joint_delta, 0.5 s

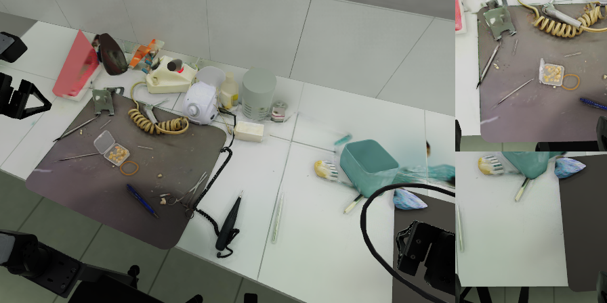R joints -12 76 99 -85 -6 -11, 271 -377 311, 48 1 -88, 1 -100 -1, 98. L joints 13 77 98 -84 5 12, 275 386 307, 47 1 -88, -1 -100 -2, 98. Camera 101 -119 720, 45 18 -88, 38 -93 0

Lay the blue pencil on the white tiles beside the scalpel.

R636462422539531561458
